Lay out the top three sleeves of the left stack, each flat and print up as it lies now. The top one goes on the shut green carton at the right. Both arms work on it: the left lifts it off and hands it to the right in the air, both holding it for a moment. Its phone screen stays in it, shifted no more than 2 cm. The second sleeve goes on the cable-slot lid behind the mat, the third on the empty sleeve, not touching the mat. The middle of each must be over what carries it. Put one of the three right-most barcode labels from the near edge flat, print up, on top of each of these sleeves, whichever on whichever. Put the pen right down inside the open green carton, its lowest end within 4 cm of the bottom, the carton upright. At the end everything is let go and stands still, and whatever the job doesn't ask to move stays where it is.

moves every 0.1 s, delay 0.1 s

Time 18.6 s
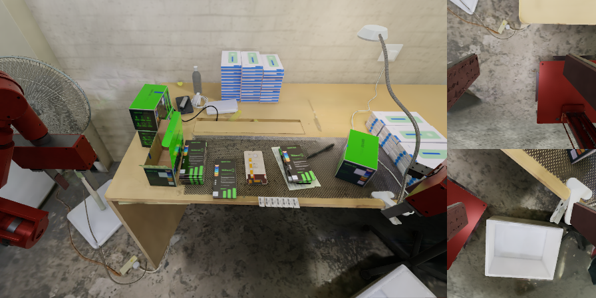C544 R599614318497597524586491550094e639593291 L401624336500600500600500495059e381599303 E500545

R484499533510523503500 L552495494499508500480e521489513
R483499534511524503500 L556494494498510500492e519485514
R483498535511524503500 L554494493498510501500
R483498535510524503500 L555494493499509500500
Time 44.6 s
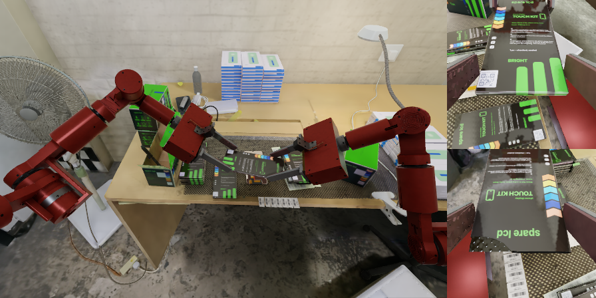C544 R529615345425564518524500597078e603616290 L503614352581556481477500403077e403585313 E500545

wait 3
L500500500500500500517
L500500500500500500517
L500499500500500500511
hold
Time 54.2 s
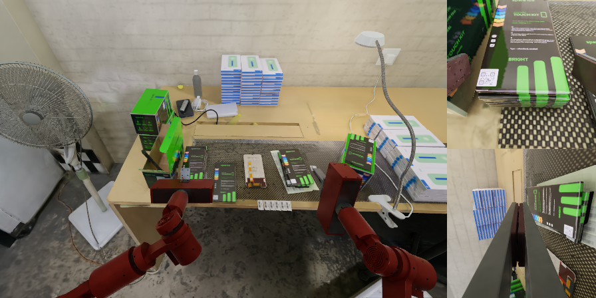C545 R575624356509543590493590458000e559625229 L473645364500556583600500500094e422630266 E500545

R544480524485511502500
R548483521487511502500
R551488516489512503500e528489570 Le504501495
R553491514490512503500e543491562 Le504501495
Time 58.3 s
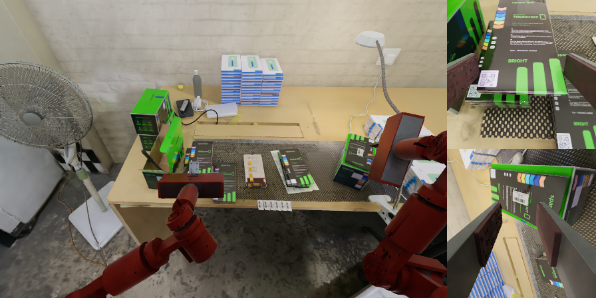C545 R611615360528571565470571436030e582620281 L481635361501556583600499500078e431627268 E500545

R492497500501489496540 L518492499500513500490
R486497500502481493540 L528487498500520500490
R481497499503475490528e524512487 L537484498500527500490
R480496499503474490511e528511488 L534484498500529499490
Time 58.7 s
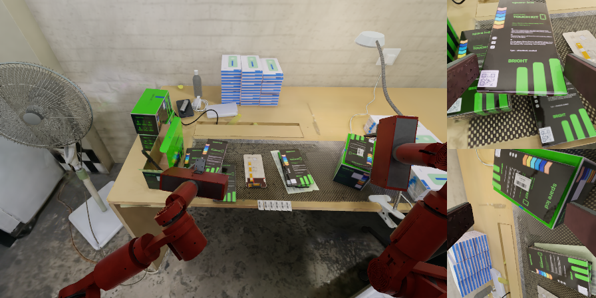C545 R605614360516567573497574433092e587623278 L493631360526556578595500469078e424626273 E500545

R481496499503474490500 L530485497500529499490
R481496498503474491500 L522486496500528500490
R480496498503474491500 L516488494499528500490
R481496499503475491500 L510489494500528500490
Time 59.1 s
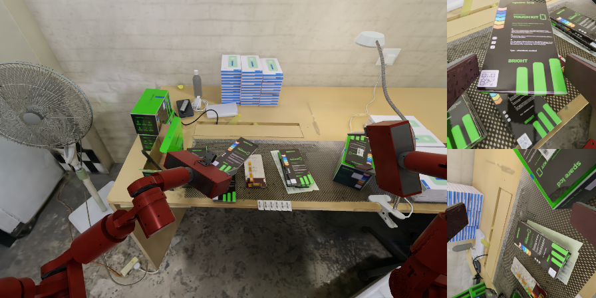C545 R597612359498562578530575441094e597626274 L503626359554556562576500435078e414622283 E500545

R481496498503475491500e529498498 L505490494500529500490e464477526
R481496498503474490500e530496501 L502491494499529500490e468472526
R481496498503474490500 L503491494499528499490
R480495498503474491500 L503490494499527499490
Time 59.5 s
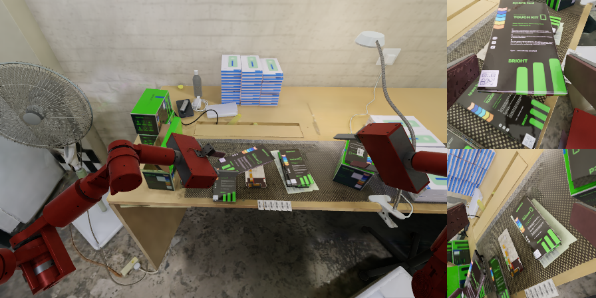C545 R587611359473561575564569467094e608625274 L506622355578556528534500406078e399609297 E500545

R481495498503474490500 L502489494499528500490
R481496498504474490500 L502489494499528500490
R480496498504474491500 L503488493499528499490
R479497496505475491500 L504489493499522499490
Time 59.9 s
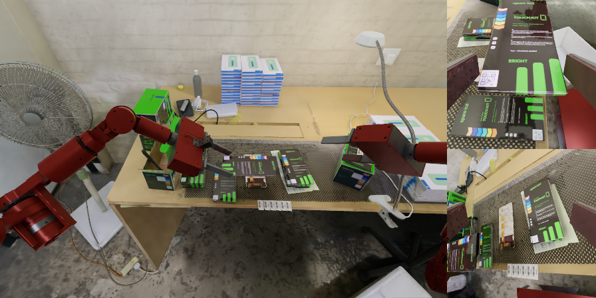C545 R578609358454562563581559501094e614621278 L506619353582556493491501400078e399593308 E500545

R478497495507475492500 L504491495499515500490
R477499493509475493500 L502495497499508500490
R477500491510475493500e508496501 L501496499
R476502490511476493500e507497501
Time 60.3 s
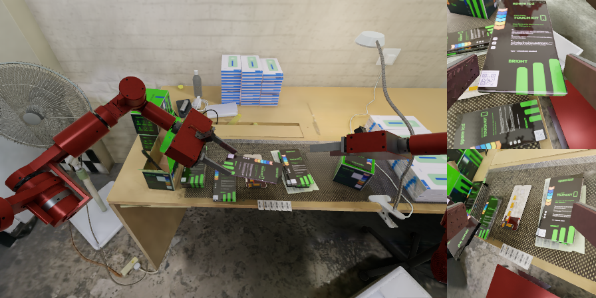C545 R568609354439562550579546540094e617618281 L507617352581556481477500403078e407585312 E500545

R476502490512476493500
R475502489511476494500
R475502489511476494500
R476502490512475494500
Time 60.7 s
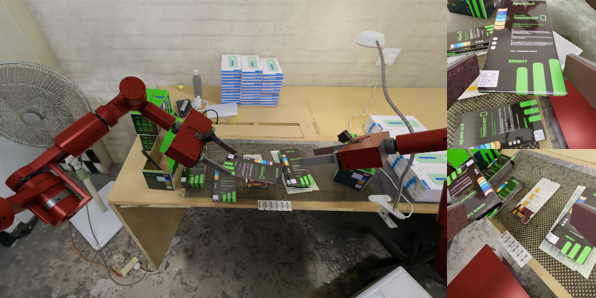C545 R559610350430561538564530571094e618617283 L507617352581556481477500403078e407585312 E500545

R476502490512475494500
R475502489511476493500
R475501489511476493500
R481500492509481495500
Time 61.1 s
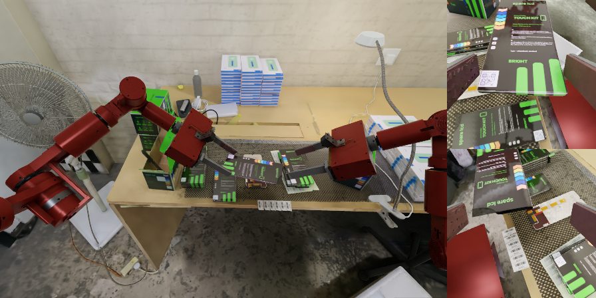C545 R548612346425563521534509594094e616614287 L507617352581556481477500403078e407585312 E500545

R486500494506487497500
R493500497503494499500
hold
hold
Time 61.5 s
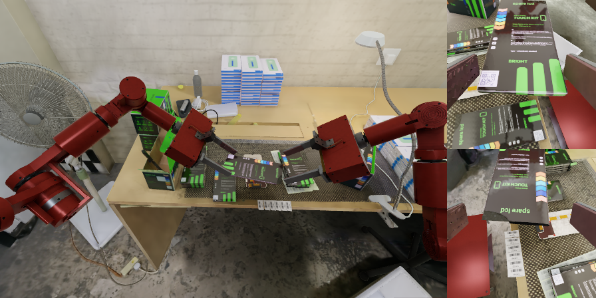C545 R543612344425565514519501598094e614612291 L507617352581556481477500403078e407585312 E500545

hold
R495502500500501500500
R489505500500503500500
R484508501500504500500
R480510502500504500500
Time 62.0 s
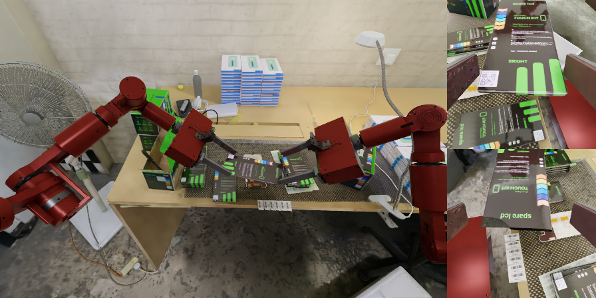C545 R539614344425564517522501597094e612613290 L507617352581556481477500403078e407585312 E500545

R483510502
R488510502
R494506501
hold
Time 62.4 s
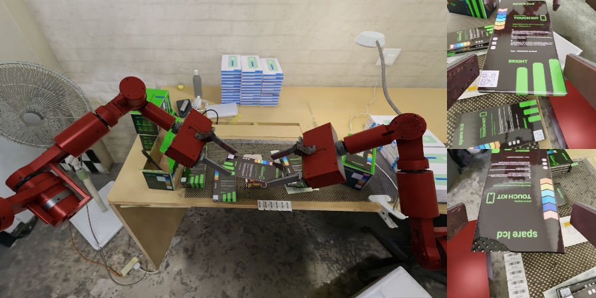C545 R533618345426564518524501597094e609616288 L507617352581556481477500403078e407585312 E500545

hold
hold
R500499500500501500460
R500499500500501500460
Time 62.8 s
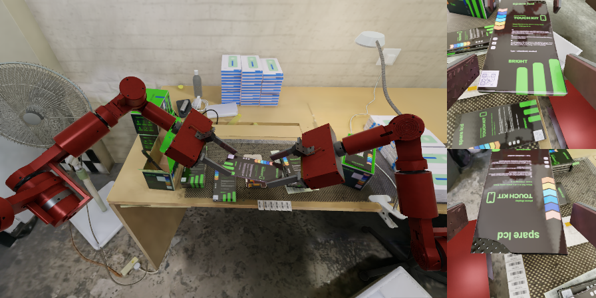C545 R533618345426564518525501597078e608616288 L507617352581556481477500403078e407585312 E500545

R500500500500500500460
R500500500500500500460
R500499500500500500460
hold
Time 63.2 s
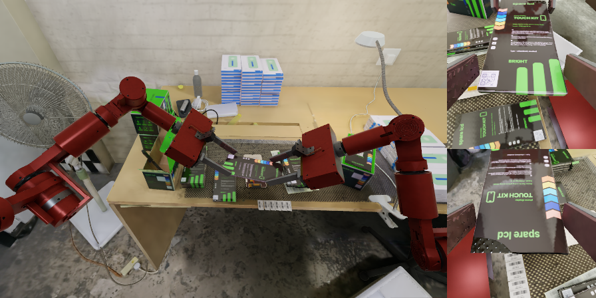C545 R533618345426564518525501597078e608616288 L507617352581556481477500403078e407585312 E500545

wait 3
L500500500500500500517
L500500500500500500517
L500500500500500500510
hold
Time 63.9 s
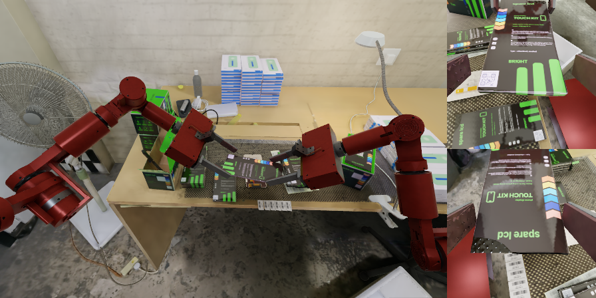C545 R533618345426564518525501597078e609616288 L507617352581556481477500403094e407584312 E500545

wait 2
R507499499 L496495500
R513499497 L493490500
R526501497501502500490 L493492502500492500500
R538501497501503500490 L494496504500484500500
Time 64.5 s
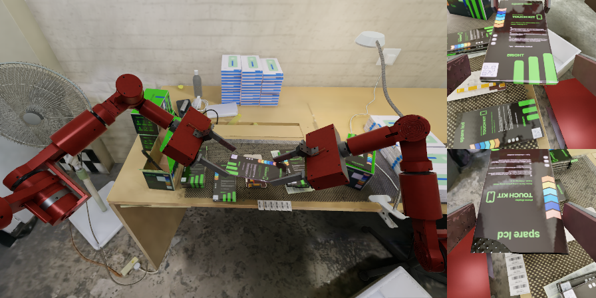C545 R539618344426564520526500597078e613617285 L506613352582555485482499402094e403587311 E500545

R549503498500505500490 L495505504501477500500
R555504499500507500490 L497509505501472500500
R544504499500506499490 L498511504501472500500
R532502499500504500490 L498510505501472501500
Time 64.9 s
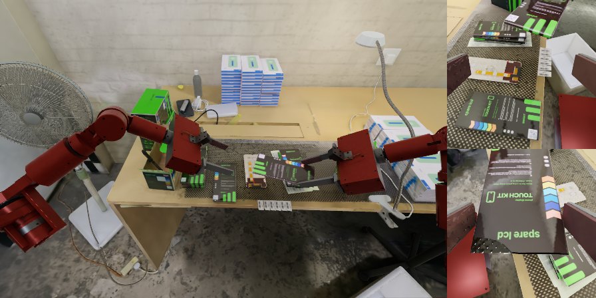C545 R560620343428565526534500594078e623618279 L504616354581556518523499403094e394600303 E500545

R516500500 L498510505501472501500e522542472
R504500500 L498510505501472500500e539547467
L499510503500471499500
L498509504501471500500
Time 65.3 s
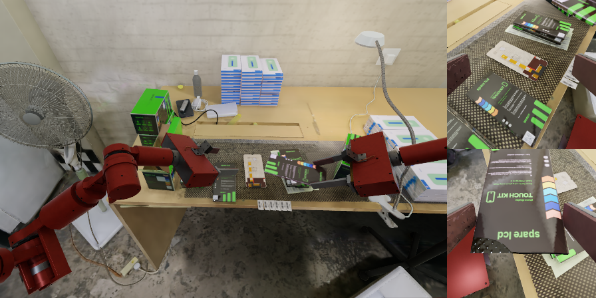C545 R564620343428564527535500594078e627618277 L503621357565556552563499422094e404615291 E500545

L492510504501471501500
L486512503500471500500e546520463
L478515502500472500500e539517463
L472517502500471500500
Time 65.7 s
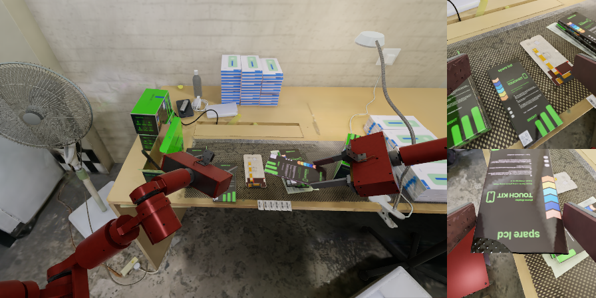C545 R564620343428564527535500594078e627618277 L498625359540556573588500452094e421624279 E500545

L468517502500471500500
L465517502500471500500
L465521508500481500500
L466523513500490500500
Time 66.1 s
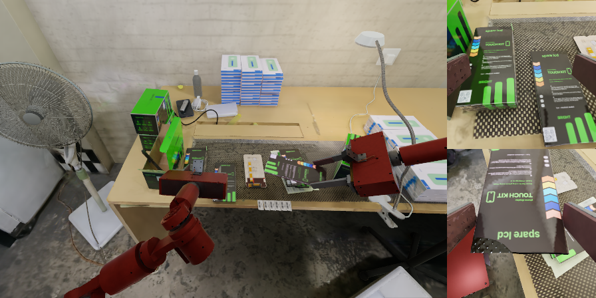C545 R564620343428564527535500594078e627618277 L482634361505556583600499495094e430627268 E500545

L479520508500495501500
L494516502
L499508500
hold
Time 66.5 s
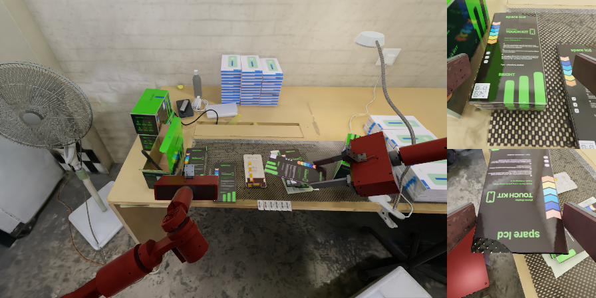C545 R564620343428564527535500594078e627618277 L476641363501556583600500499094e426629267 E500545

hold
hold
L494503500
L489507499500501499500
L493508499
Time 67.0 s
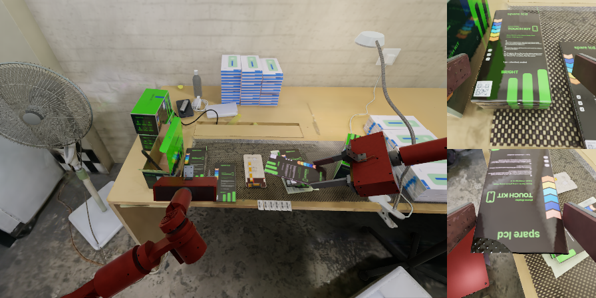C545 R564620343428564527535500594078e627618277 L474643363501556583600500499094e424630266 E500545

L498508499
L499508500
L500508500
L500504500
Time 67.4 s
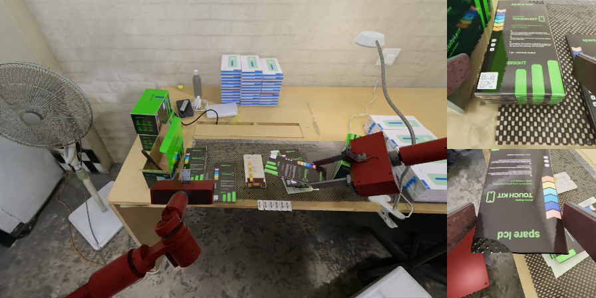C545 R564620343428564527535500594078e627618277 L474646363502556583600499498094e422631265 E500545

hold
hold
hold
L500500500500500500460
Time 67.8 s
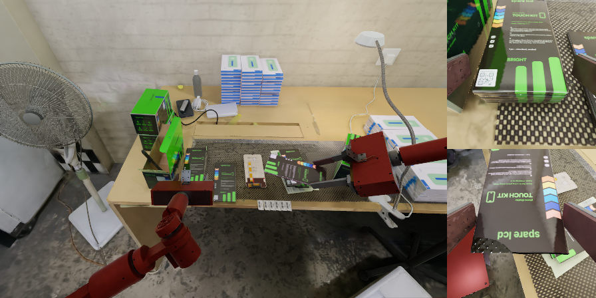C545 R564620343428564527535500594078e627618277 L474647363502556583600499498094e422631265 E500545

L500500500500500500460
L500499500500500500460
L500499500500500500460
L500500500500500500460
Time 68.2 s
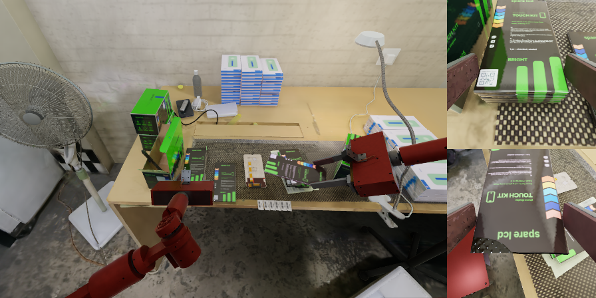C545 R564620343428564527535500594078e627618277 L474647363502556583600499498078e422631265 E500545

L504491499
L508482498
L523481491
L536482485500501500490
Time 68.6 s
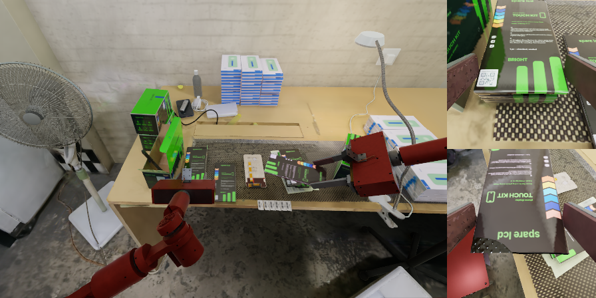C545 R564620343428564527535500594078e627618277 L478642361501556583600500499078e426630265 E500545

L541494479500503500490
L541506475500504500490
L533512478500504500490
L526512484
